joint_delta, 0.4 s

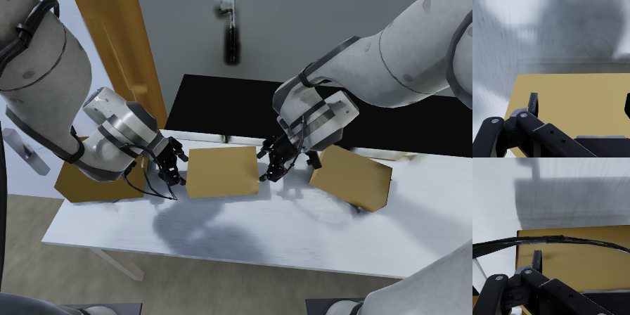R joints 2 16 12 -140 64 146 -134, 448 -109 62, -2 57 -82, -100 -3 1, 88. L joints -10 13 -4 -143 -62 149 131, 433 125 62, 0 -50 -87, 100 3 -1, 88. Camera -6 3 711, 61 -5 -79, -2 -100 4

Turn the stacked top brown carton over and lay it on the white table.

R502518508508519498483499 L498521491515473503516500
